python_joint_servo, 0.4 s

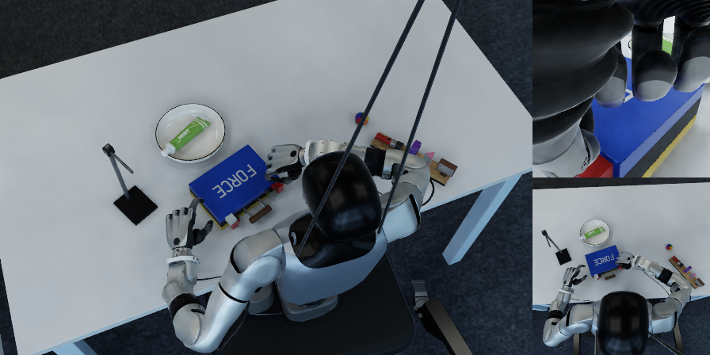R joints -41 -42 61 -11 -34 -3 28, 263 12 67, -35 25 -90, 46 88 7, 0, tips -42 85 123, -38 98 123, -32 75 77, -47 78 73, -57 80 60. L joints 33 45 -1 3 25 -38 26, 223 202 81, 45 -78 -43, 81 14 57, 42, tips 11 69 134, 9 126 131, 14 82 77, 29 84 75, 42 84 66. Camera -418 243 1305, 49 -14 -86, -28 -96 0
right.servo_j([-0.715, -0.726, 1.066, -0.187, -0.594, -0.055, 0.487])
right.gripper.move(0.000)
right.move_thumb(-0.042, 0.085, 0.123)
right.move_index(-0.038, 0.098, 0.123)
right.move_middle(-0.032, 0.075, 0.077)
right.move_ring(-0.047, 0.078, 0.073)
right.move_little(-0.057, 0.080, 0.060)
left.servo_j([0.579, 0.781, -0.019, 0.046, 0.443, -0.660, 0.450])
left.gripper.move(0.042)
left.move_thumb(0.011, 0.069, 0.134)
left.move_index(0.009, 0.126, 0.131)
left.move_middle(0.014, 0.082, 0.077)
left.move_ring(0.029, 0.084, 0.075)
left.move_little(0.042, 0.084, 0.066)

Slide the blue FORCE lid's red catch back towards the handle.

right.servo_j([-0.699, -0.682, 1.102, -0.130, -0.643, -0.055, 0.441])
right.move_index(-0.038, 0.098, 0.122)
left.servo_j([0.596, 0.910, 0.021, -0.072, 0.623, -0.638, 0.405])
left.gripper.move(0.079)
left.move_thumb(0.006, 0.055, 0.136)
left.move_index(0.003, 0.146, 0.128)
